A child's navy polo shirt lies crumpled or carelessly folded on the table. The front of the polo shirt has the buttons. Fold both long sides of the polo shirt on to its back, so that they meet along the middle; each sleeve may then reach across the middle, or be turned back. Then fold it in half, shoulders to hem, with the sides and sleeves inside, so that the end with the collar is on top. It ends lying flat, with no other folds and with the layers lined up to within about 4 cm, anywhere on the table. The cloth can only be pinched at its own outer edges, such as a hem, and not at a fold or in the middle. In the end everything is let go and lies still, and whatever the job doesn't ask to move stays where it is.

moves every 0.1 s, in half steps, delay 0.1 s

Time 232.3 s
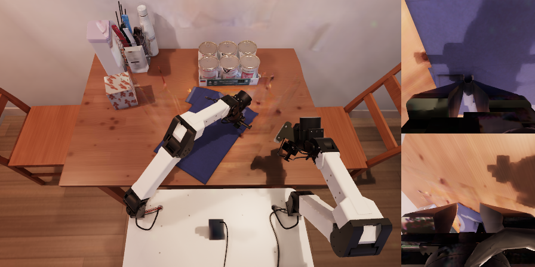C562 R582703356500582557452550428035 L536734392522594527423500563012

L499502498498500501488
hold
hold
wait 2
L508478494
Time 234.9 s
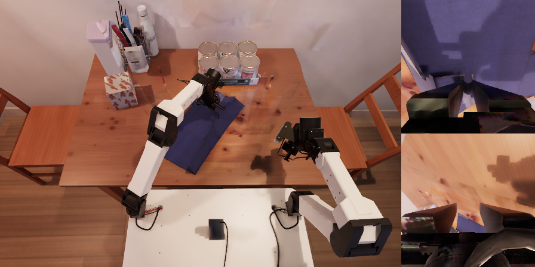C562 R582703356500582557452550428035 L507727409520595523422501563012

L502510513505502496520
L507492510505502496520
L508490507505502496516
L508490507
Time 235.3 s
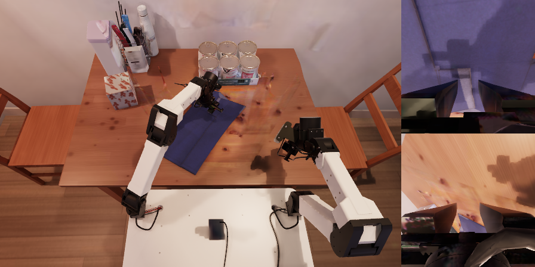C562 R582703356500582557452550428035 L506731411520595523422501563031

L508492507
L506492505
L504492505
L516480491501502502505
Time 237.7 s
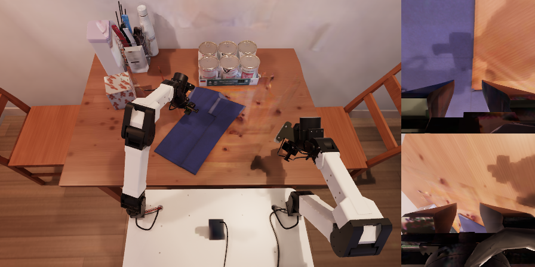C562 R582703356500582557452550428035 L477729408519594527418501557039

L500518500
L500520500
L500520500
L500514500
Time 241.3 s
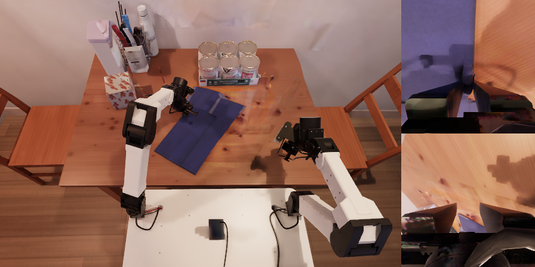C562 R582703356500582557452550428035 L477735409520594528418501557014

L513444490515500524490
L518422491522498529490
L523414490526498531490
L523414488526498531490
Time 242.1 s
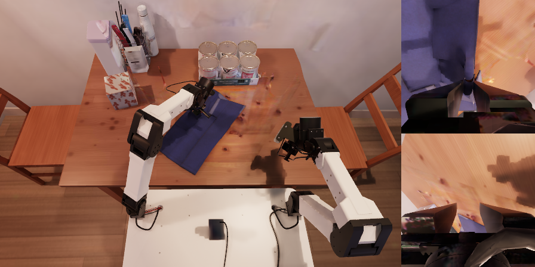C562 R582703356500582557452550428036 L486715402486586548427458554013

L540462473528496531490
L544476472528496531490
L546498471527496530490
L546508471529496528490
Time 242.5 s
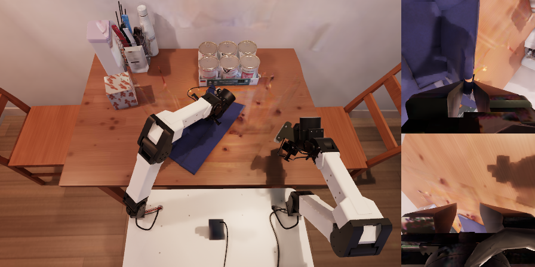C562 R582703356500582557452550428036 L495711396469573561440435547013

L539528476526496525490
L533540480524496519490
L525536486520496513490
L512540499516494505490
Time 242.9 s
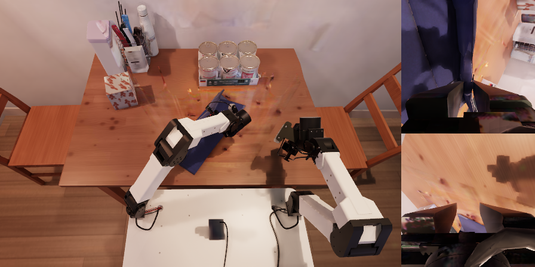C562 R582703356500582557452550428036 L503719390458559569453421539013

L504552505511496502490
L499534508508496497519
L499508506506498495519
L502488506506498495516
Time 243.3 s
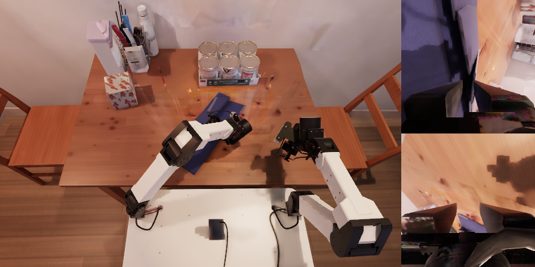C562 R582703356500582557452550428036 L503729389456555571455418536022

L501486504505498496500
L502486506505498496500
L502486506505498496500
L501488504
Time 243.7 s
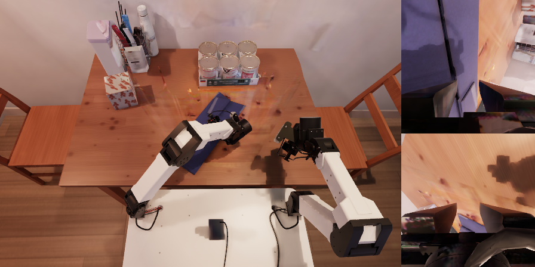C562 R582703356500582557452550428036 L503729389456555571455418535031

L511486494495498494500
L522488486486500488500
L524472482472500483500
L522458479463500480500
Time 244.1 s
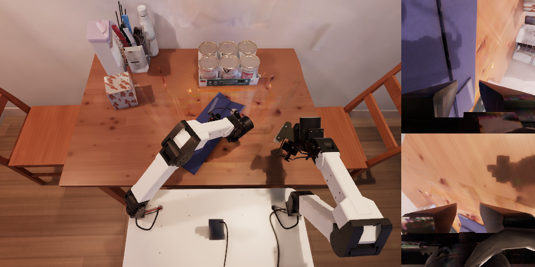C562 R582703356500582557452550428036 L506725389458560568450422538031

L502442476462498476500
L476442475462498476500
L449462476474496479505
L436482478488496484505
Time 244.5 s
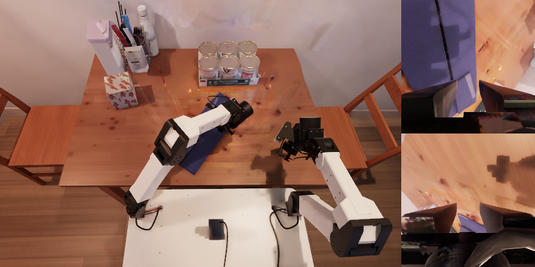C562 R582703356500582557452550428036 L505714386468578554438439550032

L434496482495496486500
R492504513498498504500 L438494487498496487500
R483508528498496507500 L436490488499496486500
R476506535497496510500 L436492488499496486500
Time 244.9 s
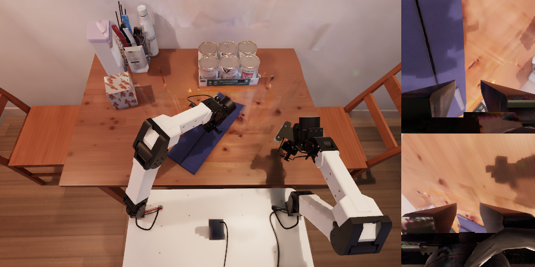C562 R581704357499583556452548427036 L491711382471582550431446548036

R467506550497494512500 L436492488499496486500
R460510560495492516500 L436492488499496486500
R456512565496492518500 L438492487499496486500
R455510566496492518500 L439492488499498486500
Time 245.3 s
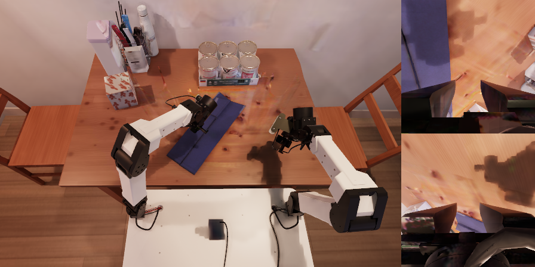C562 R575707368489585551451540422036 L475708380476584549424452544036

R453510568494492519500 L440492487498498487500
R453514568494492519500 L439492488498498487500
R468508544498496514500 L464496492497500490500
R468508544496496515500 L464496492499500488500
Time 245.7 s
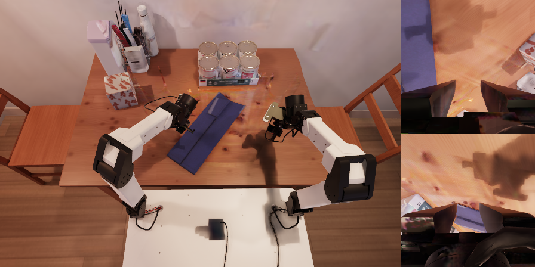C562 R568710378479586547451533419036 L464706378479585548419457540036

R462510553495494516500 L453494488499500488500
R454516562492492519500 L436490488500496487500
R467510540495494514500 L462494493500500490500
R468510541495494514500 L465496494497502490500
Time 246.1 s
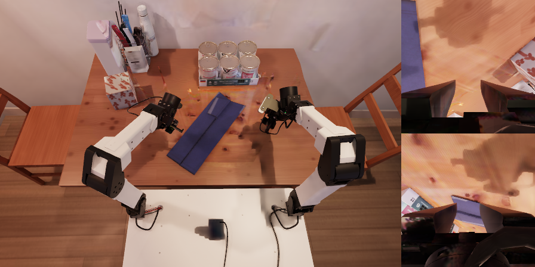C562 R561713388469585543452525416036 L452705376482586547415463536036

R461512552495492516500 L454494489499500488500
R454518562493490520500 L438490487499498488500
R467512540495494514500 L464494492500502490500
R467512540495494514500 L464496495498502491500
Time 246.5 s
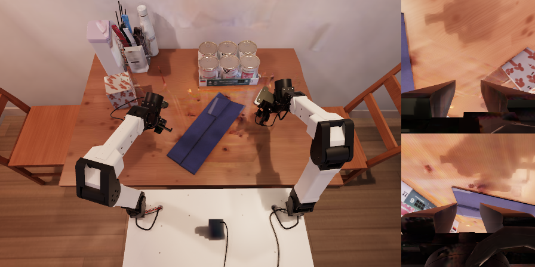C562 R555715398460583539453518413036 L442703374485587547411467533036

R460514550492492516500 L454498495497502492500
R454522559490492520500 L436496495497500492500
R468516534492494513500 L464500495498504494500
R468516531492494513500 L463504500496508498500
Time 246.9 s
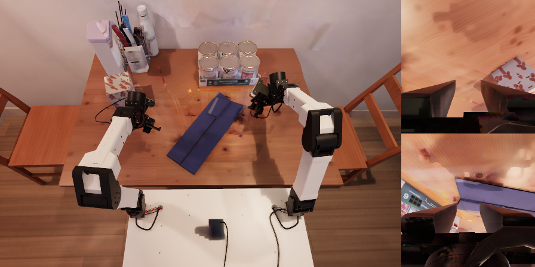C562 R549717407452581535455512411036 L432702373487588545409471531036

R464516542494492515500 L449506506494510499500
R460522547490492517500 L434504509494508502500
R466526535491494514500 L437502512496510501500
R474528525493496510500 L438504511496510501500
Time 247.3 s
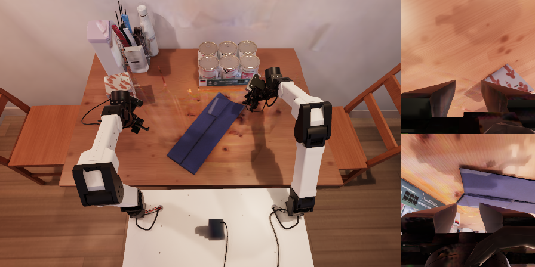C562 R544720416444577531458506410036 L420703374486590542410471533036

R477530520494496509500 L443504510496510501500
R484522515495496506500 L464502509497510500500
R489522506496498505500 L474502509497508500500
R494524499 L477500510499508498500
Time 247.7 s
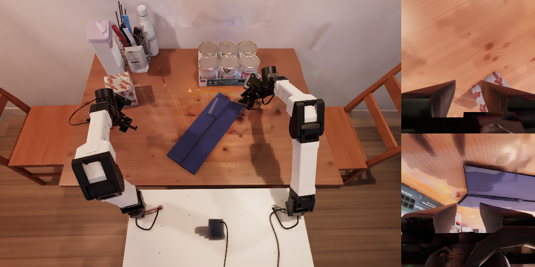C562 R541723420441575529459502409036 L409704375485591539411470535036

R496528498 L478500507499506498500
R496526498 L482500506500506500500
R496522498 L489502506500506497500
R496520498 L490502507500506497500
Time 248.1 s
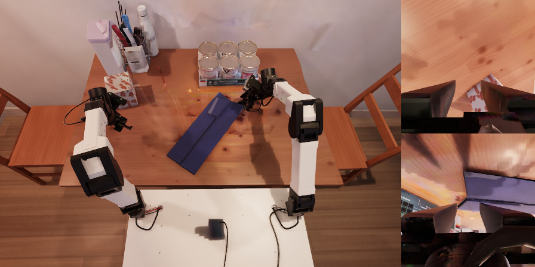C562 R540726420441575529459502409036 L404704376484591537412470536036

R496520498 L492500509500506497500
R496520498 L493498508502506499500
R496520498 L493500508500506497500
R496518498 L496500505500506497500
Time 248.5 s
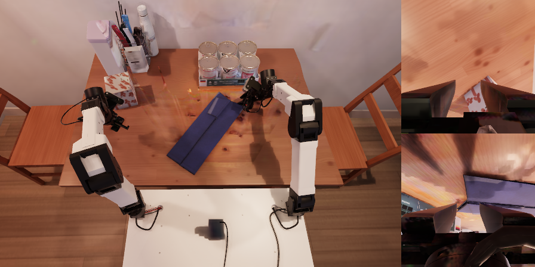C562 R540728420441575529459502409036 L401705376484592537412470537036

R496514498 L502500506502506496500
R498510497 L506500505502506496500
R498510497 L508498504502504496500
R498510497 L508498504
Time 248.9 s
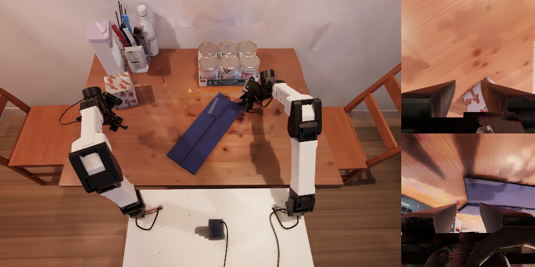C562 R540729420440575528459502409036 L400705376484592537412470537036

R498508497 L506498505
R499504498 L506500505
L504500502
hold
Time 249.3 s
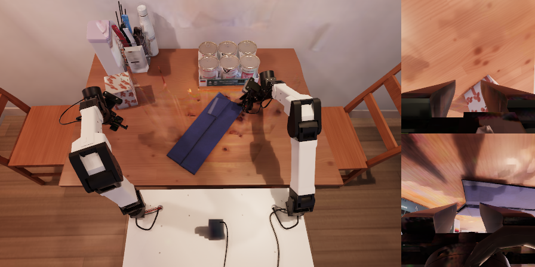C562 R540730420440575528459501409036 L401705377486592537412471538036

hold
hold
R500506500
R500512500498498501500
R499512498
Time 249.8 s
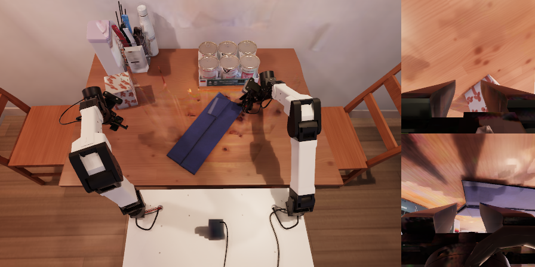C562 R540731420439575527460500409036 L401705377486592538412471538036

R500512500
R501510502
R501510502
R502510499
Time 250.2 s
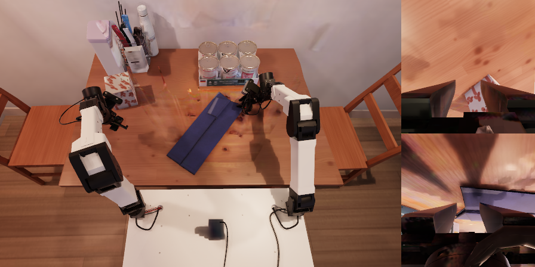C562 R540733420439575526460499408036 L401705377486592538412471539036

R502514499
R503512500
R502516499
R503522498
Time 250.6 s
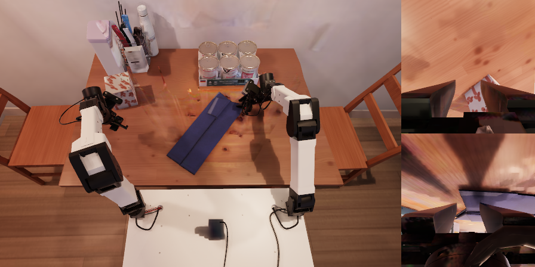C562 R540734420438574527460500408036 L401705377486592538412471539036

R500500500500500500500
R500500500
hold
hold
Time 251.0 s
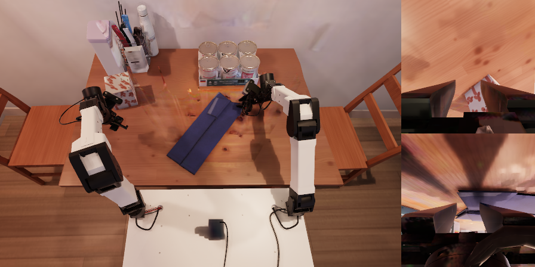C562 R540734420437573527460500408036 L401705377486592538412471539036

hold
R502502499
R500502500500500500464
R500502500500500500464
R502502499500500500477
R502502499500500500488
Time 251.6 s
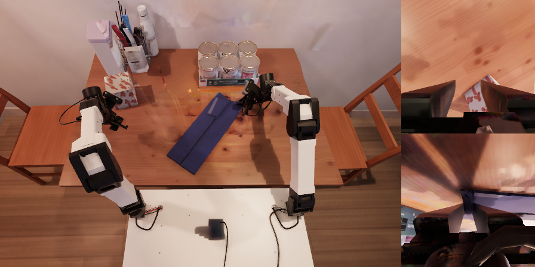C562 R539734421437573527460500408013 L401705377486592538412471539036

R502502499499500498488
R502500499499500498488
hold
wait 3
R497484492509500496490
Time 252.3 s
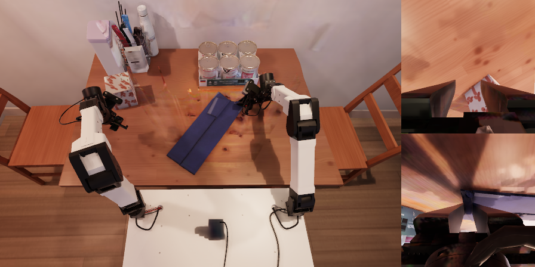C562 R539734420437573527460500408013 L401705377486592538412471539036

R492466486517500492490
R484440479529500488490
R477418482538500487490
R474406482544500485490
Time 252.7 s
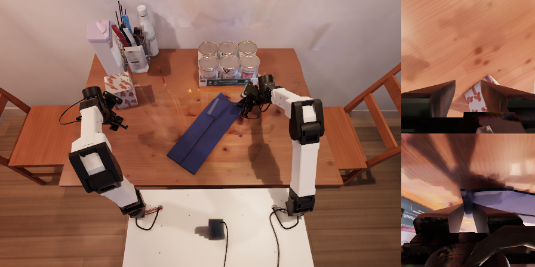C562 R538729416443575534460511409013 L401705377486592538412471539036

R476406481544500485490
R475404474542502483490
R472402466541504484490
R466402455536504488490
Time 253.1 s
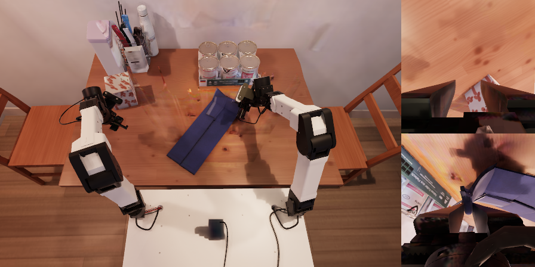C562 R534713409452571551463537415012 L401705377486592538412471539036

R467404450533504490490
R466408445530506493490
R466408441528506494490
R467424442524508495490
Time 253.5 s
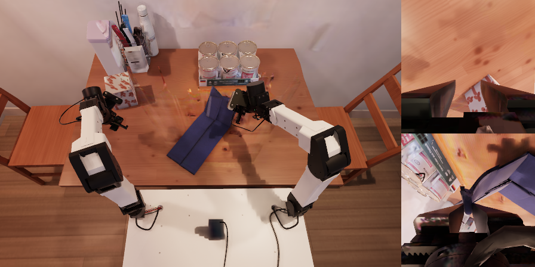C562 R527698398459565564467555423012 L401705377486592538412471539036

R471438444520508497490
R476454451516508498490
R476456451516508498490
R472456446517508500490
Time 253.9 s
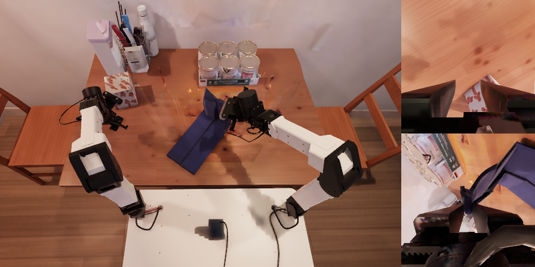C562 R521689386464559572468564431012 L401705377486592538412471539036

R473458448517508500490
R474466445517508500490
R473474440516510498490
R475478444514508499490
